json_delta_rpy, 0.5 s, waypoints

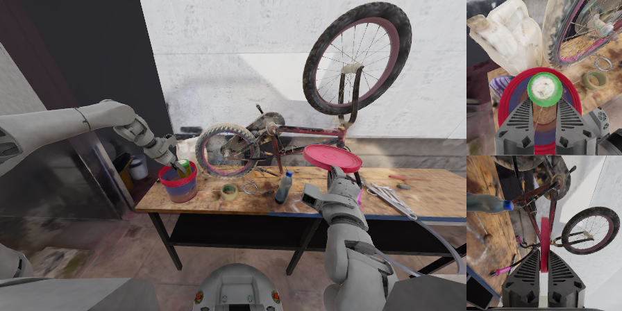R 281 -351 328, 88 -47 -1, 1 0 100, 18. L 489 326 180, 41 -19 -89, -46 -89 -2, 64. Base. Camera -112 25 627, 86 0 -51, 0 -100 0

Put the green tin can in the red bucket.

{"right": {"position": {"x": 0.0, "y": 0.1, "z": -0.2}, "grip": 0.00}, "left": {"position": {"x": 0.8, "y": -2.9, "z": -65.1}, "rotation": {"roll": -0.9, "pitch": 4.6, "yaw": -5.7}, "grip": 0.22}}
